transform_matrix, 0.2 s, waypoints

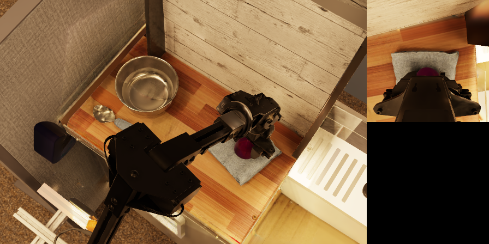R 356 -71 29, 1 0 -100, -21 -98 0, 34. Camera 32 -159 856, 32 23 -92, 58 -81 0
matrix: 0.978 -0.208 0.014 0.356 -0.208 -0.978 0.001 -0.071 0.014 -0.004 -1.000 0.029; gripper: 0.034

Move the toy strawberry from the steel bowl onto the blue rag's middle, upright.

matrix: 0.977 -0.213 0.006 0.355 -0.213 -0.977 0.006 -0.071 0.005 -0.007 -1.000 0.025; gripper: 0.023
